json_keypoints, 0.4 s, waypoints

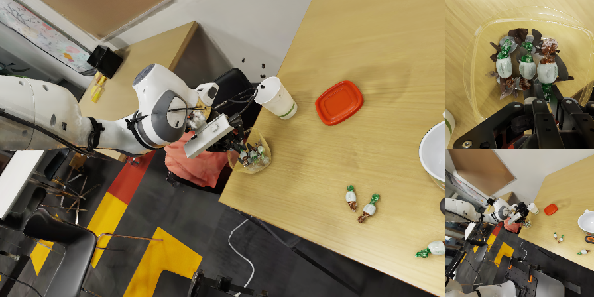R 564 63 58, -3 1 -100, -54 84 2, 12. Camera 229 -514 604, 37 71 -60, 26 -70 -67
{"arm": {"points": [567.5, 62.0, 178.1, 572.8, 49.5, 57.8, 555.5, 76.5, 58.5]}}

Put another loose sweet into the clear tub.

{"arm": {"points": [568.6, 59.5, 177.0, 573.2, 51.1, 56.9, 562.4, 67.9, 57.0]}}
